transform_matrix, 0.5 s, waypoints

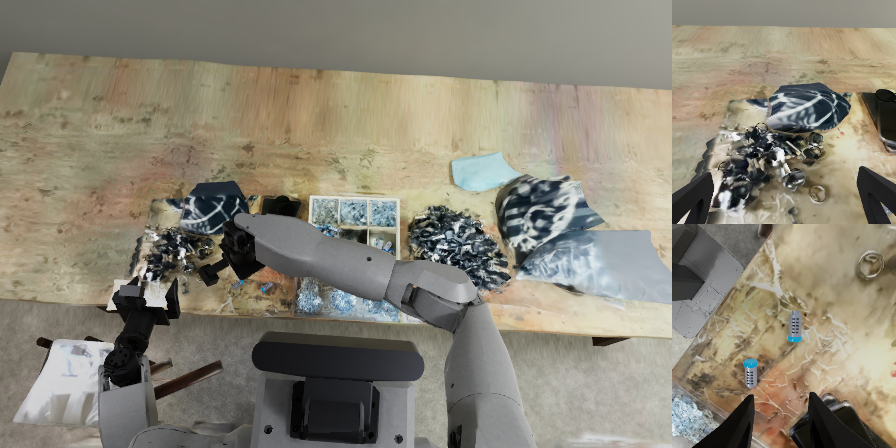R 426 243 118, -12 14 -98, 76 65 0, 33. L 367 427 174, 94 -2 -34, -1 -100 3, 89. Camera 73 3 1331, 37 2 -93, 7 -100 1
right matrix: -0.637 0.761 -0.122 0.426 0.748 0.649 0.140 0.243 0.186 -0.002 -0.983 0.118; gripper: 0.033
left matrix: 0.343 -0.007 0.939 0.367 0.022 -1.000 -0.015 0.427 0.939 0.026 -0.343 0.174; gripper: 0.089

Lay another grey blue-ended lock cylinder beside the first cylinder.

right matrix: -0.636 0.764 -0.109 0.428 0.752 0.645 0.136 0.242 0.174 0.004 -0.985 0.118; gripper: 0.034
left matrix: 0.343 -0.006 0.939 0.366 0.023 -1.000 -0.015 0.427 0.939 0.026 -0.343 0.174
